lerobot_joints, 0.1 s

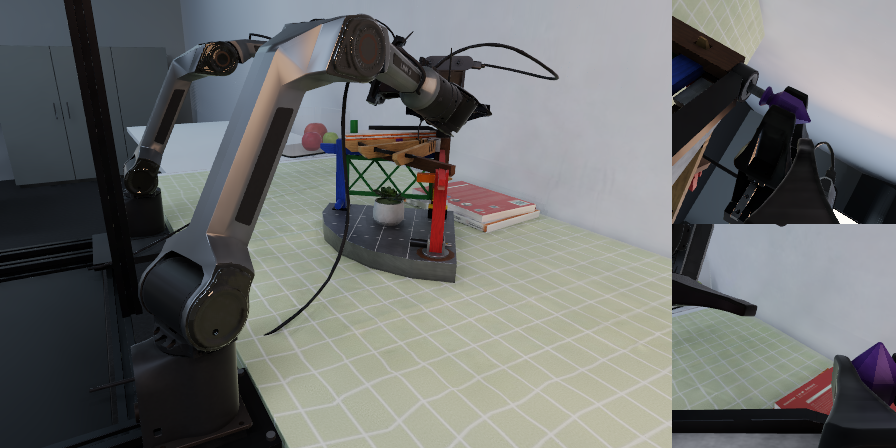R joints 19 121 -96 -65 -37 55, 542 19 250, 62 78 -11, 78 -62 0, 22. L joints -3 119 -113 -76 60 -32, 526 98 299, 47 -84 -26, 47 -1 88, 49. Camera -46 -676 337, 42 84 -34, 89 -45 0
{"right_j1.pos": 18.9, "right_j2.pos": 120.8, "right_j3.pos": -96.5, "right_j4.pos": -64.8, "right_j5.pos": -36.7, "right_j6.pos": 55.3, "right_grip.pos": 22, "left_j1.pos": -2.5, "left_j2.pos": 119.3, "left_j3.pos": -112.8, "left_j4.pos": -75.5, "left_j5.pos": 60.4, "left_j6.pos": -31.7, "left_grip.pos": 49}

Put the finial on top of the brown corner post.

{"right_j1.pos": 19.0, "right_j2.pos": 121.2, "right_j3.pos": -96.3, "right_j4.pos": -64.5, "right_j5.pos": -36.6, "right_j6.pos": 54.7, "right_grip.pos": 0, "left_j1.pos": -2.5, "left_j2.pos": 119.3, "left_j3.pos": -112.8, "left_j4.pos": -75.5, "left_j5.pos": 60.4, "left_j6.pos": -31.7, "left_grip.pos": 50}
